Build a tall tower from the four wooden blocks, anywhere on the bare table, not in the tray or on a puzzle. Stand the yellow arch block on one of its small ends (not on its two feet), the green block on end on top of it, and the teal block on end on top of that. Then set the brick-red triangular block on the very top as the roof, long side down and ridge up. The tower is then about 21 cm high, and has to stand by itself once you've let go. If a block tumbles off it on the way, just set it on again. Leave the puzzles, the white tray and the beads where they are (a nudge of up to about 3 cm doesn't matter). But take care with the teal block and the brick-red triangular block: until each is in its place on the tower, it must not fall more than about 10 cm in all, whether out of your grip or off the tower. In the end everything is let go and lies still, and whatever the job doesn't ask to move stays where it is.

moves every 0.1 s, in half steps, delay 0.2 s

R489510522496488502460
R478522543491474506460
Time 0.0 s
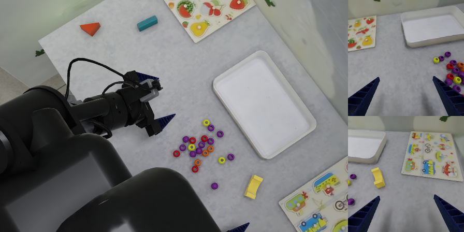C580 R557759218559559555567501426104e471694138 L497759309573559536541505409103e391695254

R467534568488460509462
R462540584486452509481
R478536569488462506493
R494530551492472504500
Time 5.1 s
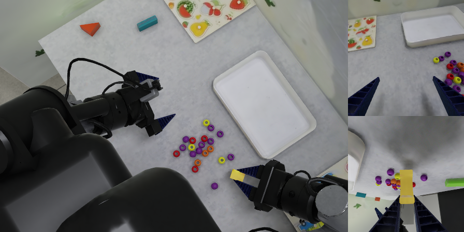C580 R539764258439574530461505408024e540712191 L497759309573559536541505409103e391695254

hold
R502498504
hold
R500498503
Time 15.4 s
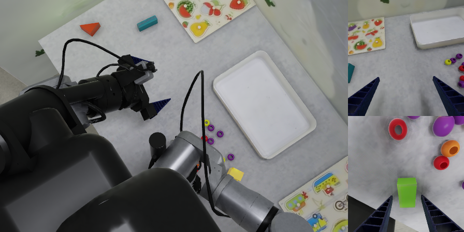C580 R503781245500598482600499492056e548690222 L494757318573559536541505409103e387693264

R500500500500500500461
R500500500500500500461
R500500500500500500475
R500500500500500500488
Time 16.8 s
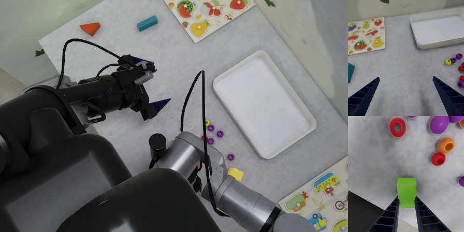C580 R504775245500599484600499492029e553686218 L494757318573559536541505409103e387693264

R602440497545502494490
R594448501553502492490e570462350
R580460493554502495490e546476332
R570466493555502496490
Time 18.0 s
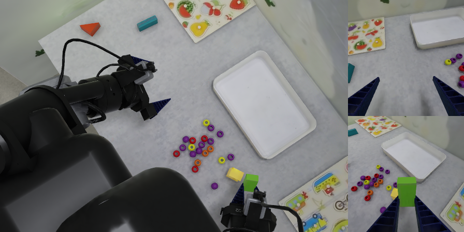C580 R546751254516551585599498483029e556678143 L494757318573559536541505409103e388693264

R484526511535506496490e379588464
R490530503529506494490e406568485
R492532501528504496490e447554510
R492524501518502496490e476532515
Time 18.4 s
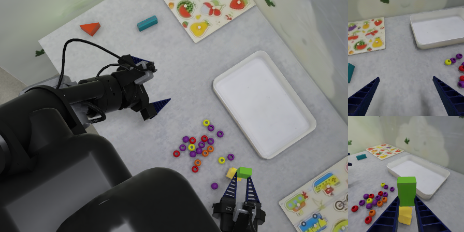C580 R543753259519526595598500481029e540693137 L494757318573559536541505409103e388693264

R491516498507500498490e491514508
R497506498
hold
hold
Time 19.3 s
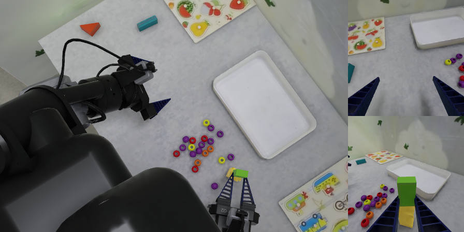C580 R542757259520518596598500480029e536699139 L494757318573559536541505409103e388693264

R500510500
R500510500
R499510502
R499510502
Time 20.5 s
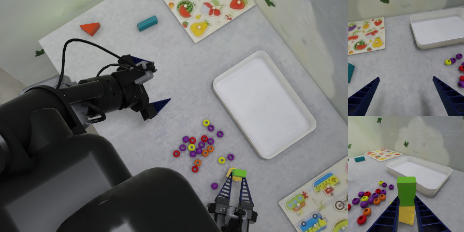C580 R542762259520518596598500480029e536701141 L494757318573559536541505409103e388693264

hold
R500500500
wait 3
R500500500500500500528
R500500500500500500528
R502498501500500500519
hold
R502496501
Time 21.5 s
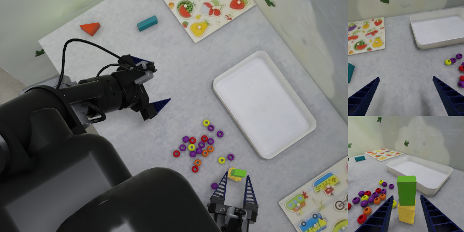C580 R542762259520519596598500480056e536701141 L494757318573559536541505409103e388693264

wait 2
R498496486
R494494471
R486490455
R484482448
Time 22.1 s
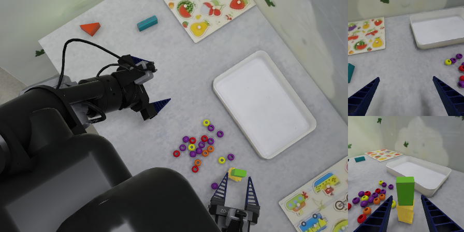C580 R542761256520518596598499480056e536699139 L494757318573559536541505409103e388693264

R487484458
R490486470
R494492485
R495500494
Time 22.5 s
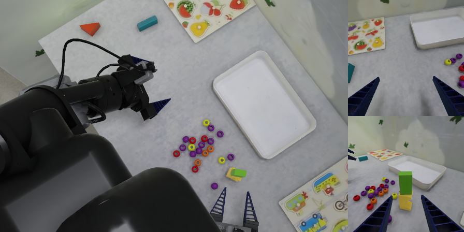C580 R541757248520518596598499480056e537694135 L494757318573559536541505409103e388693264

R496502499
R497502498
R497502498
R497502498
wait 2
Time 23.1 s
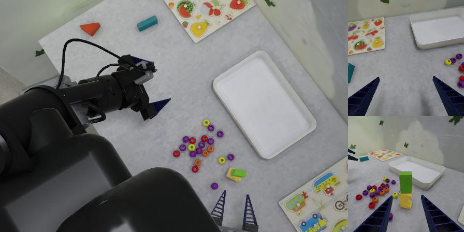C580 R540757247520518596598500480056e537692134 L494757318573559536541505409103e388694264

hold
L495504526493500512460
L489506552485498526460
L489496584484498538460
L487498598480500547473
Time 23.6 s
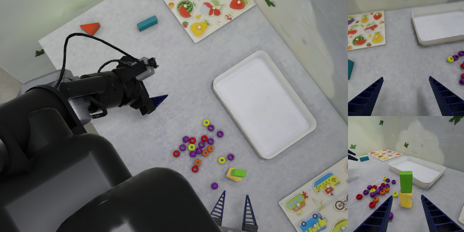C580 R540757247520518596598500480056e537692134 L492759323566568532542502409070e390695275

L487496610480500550485
L485500614480498550495
L483502612478496549500
L481504608476496549500
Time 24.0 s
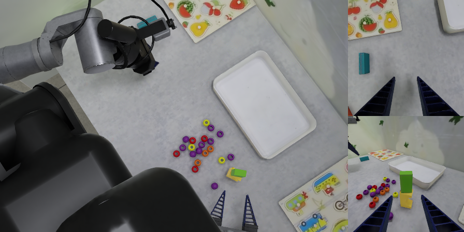C580 R540757247520518596598500480056e537692134 L488761342535592517542501409043e405696308

L481510606474496551500
L479514604476494552500
L482526567482494541500
L487536530484494531500e609478522
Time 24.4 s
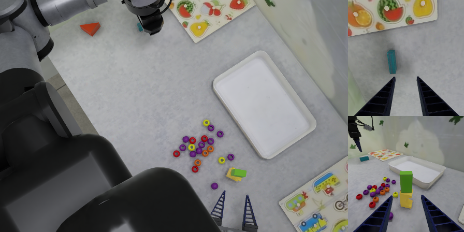C580 R540757247520518596598500480056e537692134 L483764363498600499542500409043e429690329

L491526506490498517500e557484510
L495504506
hold
hold
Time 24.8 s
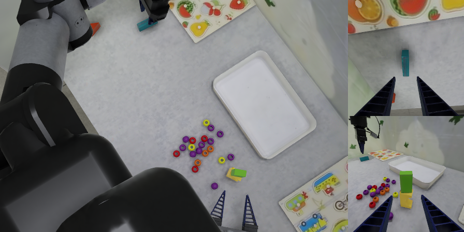C580 R540757247520518596598500480056e537692134 L481768367485599492544500410043e446687334

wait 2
L496514499
L494528498
L489546494
L488556493
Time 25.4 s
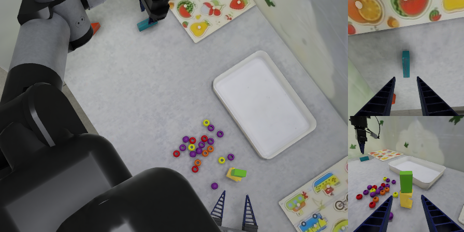C580 R540757247520518596598500480056e537692134 L481771367485599492544500410043e446688333

L488548493
L489534494
L494518498
L494508498
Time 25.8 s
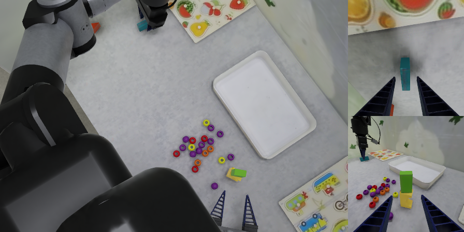C580 R540757247520518596598500480056e537692134 L480780366485599492544500410043e448690331

L497502500
hold
L498500499500498500464
L498500499500498500464
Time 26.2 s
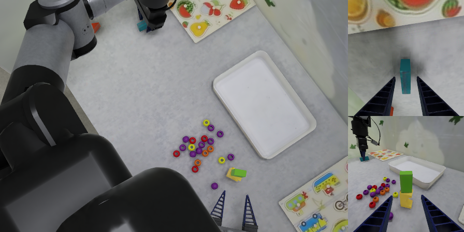C580 R540757247520518596598500480056e537692134 L479781366485599492544500410043e448691331

L498500499500500500479
L500500500500500500492
L500500500500500500492
L500500500500500500492
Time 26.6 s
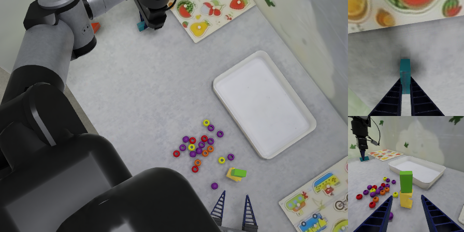C580 R540757247520518596598500480056e537692134 L479781366485599492544500410015e443691331

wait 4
L504474495502504487490
L508450489504508475490
L524444461508514459490
L546450429509520444490
L548458409508524443490
L554462405508520443490
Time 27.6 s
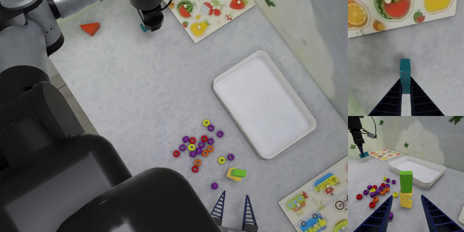C580 R540757247520518596598500480056e537692134 L486770358514599497535492407015e425690327

L556466395509520442490
L558466389508520443490
L561466386506518445490
L562464387506518445490
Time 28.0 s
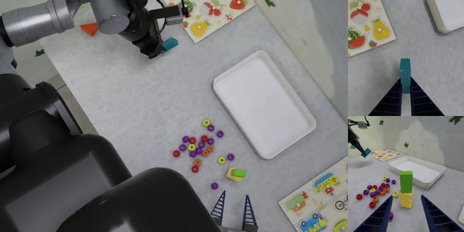C580 R540757247520518596598500480056e537692134 L499763337554584498515487402015e404693313

L562468384504516451490
L563470382504514455490
L564468381504514458490
L563470382503512460490
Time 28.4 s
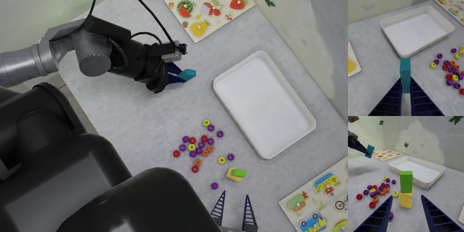C580 R540757247520518596598500480056e537692134 L513755314581558493498491400015e397699296

L564470381502512464490
L562472381500510470490
L565470384500510473490
L566470385502510474490e534530485
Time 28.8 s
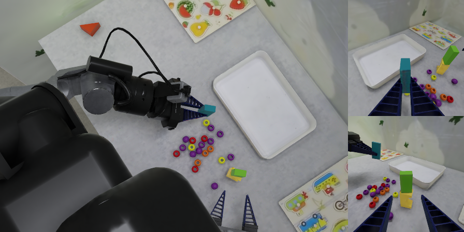C580 R540757247520518596598500480056e537692134 L526748290593535487488496401015e399705284

L568470383501508478490e540534473
L566470379500508483490
L552478407500504487490
L536490435498502493490
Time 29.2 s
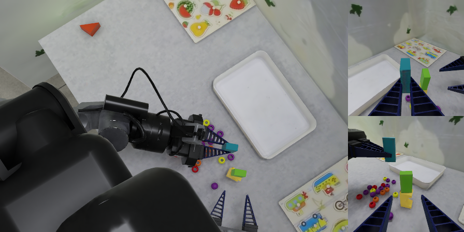C580 R540757247520518596598500480056e537692134 L540742266596520482482501402015e405711277

L517496468e514508495
L506498489e505502514
hold
hold
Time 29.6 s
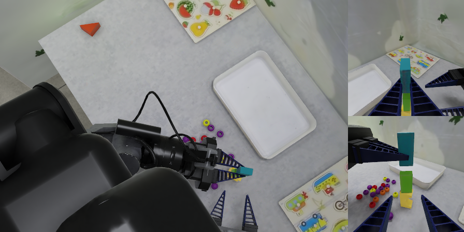C580 R540757247520518596598500480056e537692134 L544741258597517482481501402015e410715270

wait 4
L498504499
L498508499
L500512500
L500510500
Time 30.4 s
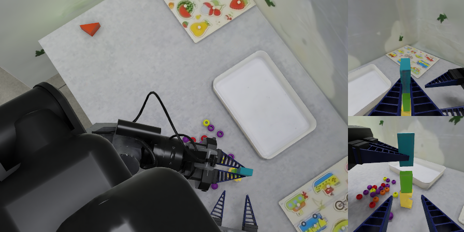C580 R540757247520518596598500480056e537692134 L544742257597517482481501402015e410715272

L500510500
L501512498
L500512500
L498512499e503500520
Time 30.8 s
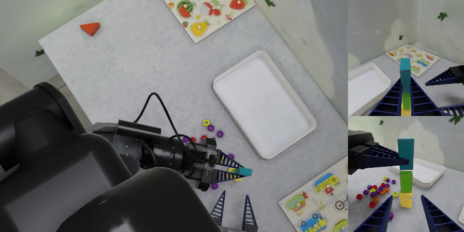C580 R540757247520518596598500480056e537692134 L544744257597517482481501402015e411715274

L498510499
L500510497
L501510498
L500510500
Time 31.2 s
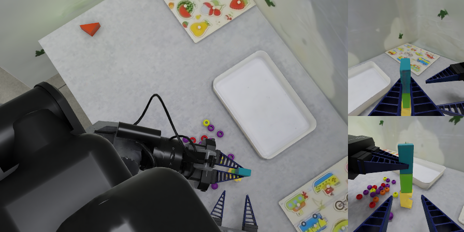C580 R540757247520518596598500480056e537692134 L544746257597517482481501402015e411715277

L500500500500500500490
hold
hold
hold
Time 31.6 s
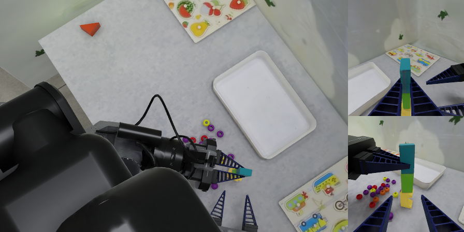C580 R540757247520518596598500480056e537692134 L544746257597516482481501402015e412715277

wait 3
L502500501500500500528
L502500501500500500528
L502500501500500500520
hold
hold
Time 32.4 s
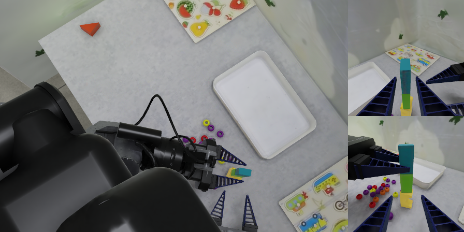C580 R540757247520518596598500480056e537692134 L544746257597516482481501402042e411715277

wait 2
L486496502
L471494506
L452488507
L445480506
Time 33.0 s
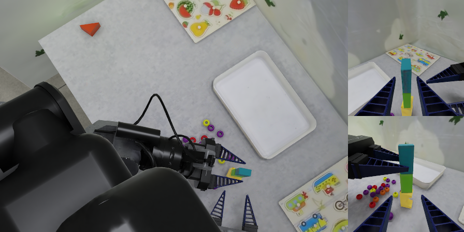C580 R540757247520518596598500480056e537692134 L542745258597516482481501402042e409713278

L456480505
L469484502
L483490502
L493496500
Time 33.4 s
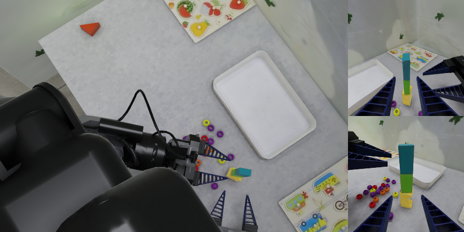C580 R540757247520518596598500480056e537692134 L533741260597516482481502402042e402709281

hold
hold
hold
L481506528508506509540
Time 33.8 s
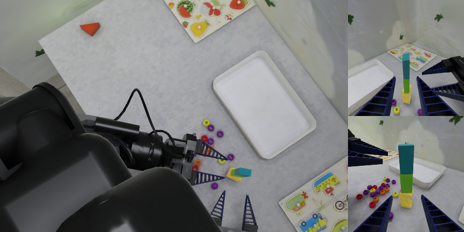C580 R540757247520518596598500480056e537692134 L533741260597516482481501402042e400707283

L465514556518512519540
L451514588529516524526
L441516606534520531507
L436516615538522533500
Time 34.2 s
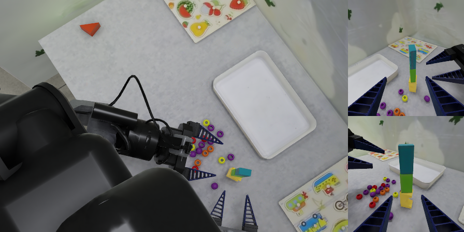C580 R540757247520518596598500480056e537692134 L526744270592531477473510404082e398700292

L439514614538524533500
L436516612538524533500
L433516610539522532500
L425520606539522534500
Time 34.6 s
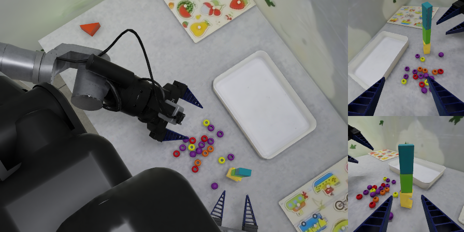C580 R540757247520518596598500480056e537692134 L511749294576560474452524416082e397680314

L421522606538522536500e539376562
L414522601536522535500e541382546
L410522597536522535500
L402522591535522536500
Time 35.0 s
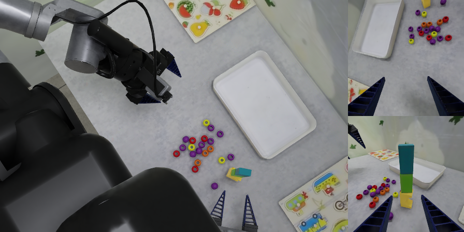C580 R540757247520518596598500480056e537692134 L495754316554583484432531434082e404656328

L398520589535522536500
L395522584536522535500
L392522577536522535500
L389520572535522536500
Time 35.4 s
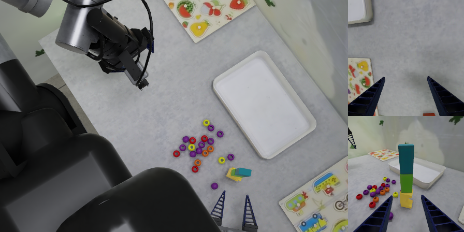C580 R540757247520518596598500480056e537692134 L474758335529596502415527454082e412639332

L389520574535522536500
L395526574534522535500
L394530575534520535500
L432534557526512525500
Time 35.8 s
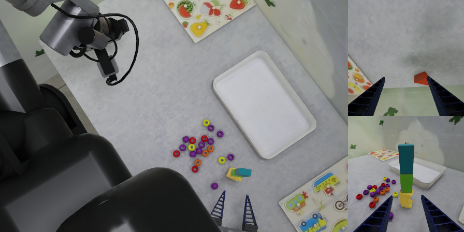C580 R540757247520518596598500480056e537692134 L453762349508597522404513474082e414638332

L464542538520508517500
L490526517510504507500
L498508503e508504506
Le511492508
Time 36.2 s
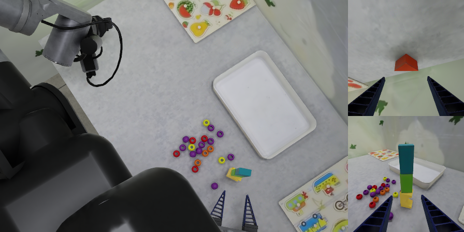C580 R540757247520518596598500480056e537692134 L440769360494592539401500485082e402655327

hold
hold
hold
hold
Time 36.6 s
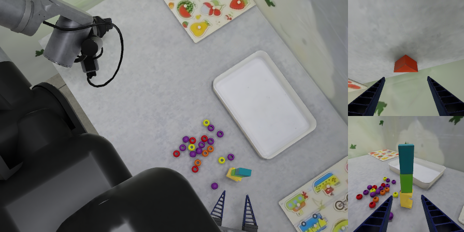C580 R540757247520518596598500480056e537692134 L440770361494592539401500485082e402656328

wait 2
L499512504
L499524512
L496540515500502500500
L498546519e512536504
L496538515e519524512
L499526514
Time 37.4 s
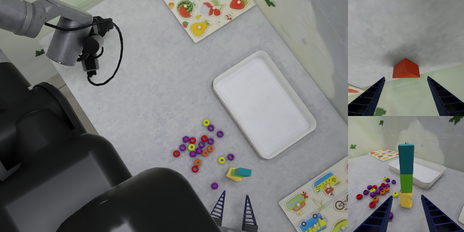C580 R540757247520518596598500480056e537692134 L439777363494592540401500486082e402661327

L498516506
L500506500
hold
hold
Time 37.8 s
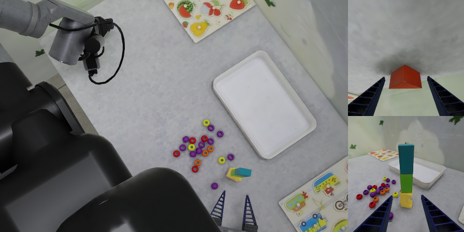C580 R540757247520518596598500480056e537692134 L439780365494591540401499486082e403664328

L501502498500500500461
L501502498500500500461
L498500499500500500475
L500500500500500500488
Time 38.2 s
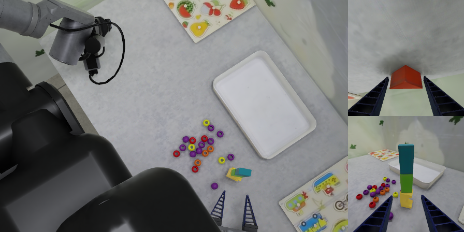C580 R540757247520518596598500480056e537692134 L439781365494592540401500486056e404664328

L498500499500500500488
L500500500500500500488
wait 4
L506470495495496496490
L513440490489492492490
L552426471481490486490
L579428444474488481490e548400523
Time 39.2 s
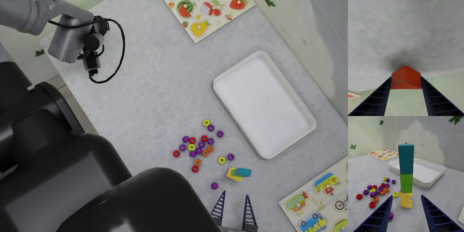C580 R540757247520518596598500480056e537692134 L440775364496593536402502483056e406657330

L598434439472488477490e546416515
L596442435473486480490
L599444434474486478490
L604444435474486475490
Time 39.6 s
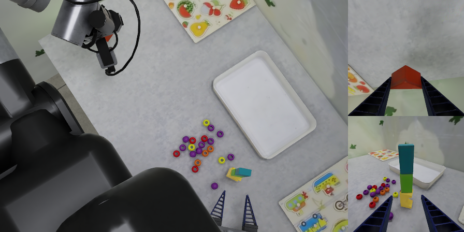C580 R540757247520518596598500480056e537692134 L458761350506599515406511469056e413640333

L601448436474486478490
L602450434474486478490
L602452427472484477490
L599454424472484477490
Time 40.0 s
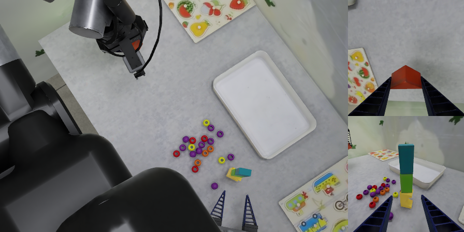C580 R540757247520518596598500480056e537692134 L479750335522597496413518455056e416637333

L596458419472486477490
L594460415472486477490
L591464408472484477490
L590466407472486477490e499596504
